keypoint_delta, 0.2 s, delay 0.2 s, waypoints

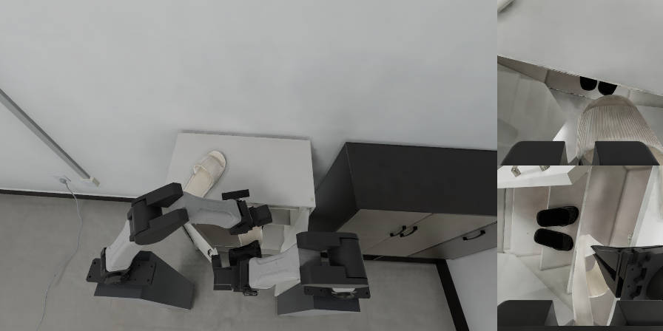R 50 878 222, -6 72 70, -14 -70 70, 15. L -16 929 294, -11 89 45, 98 2 19, 2. Camera 908, 2 85 52, 100 -2 0

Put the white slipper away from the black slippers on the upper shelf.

R500501499497489511502510490 L500500500525501505475500495
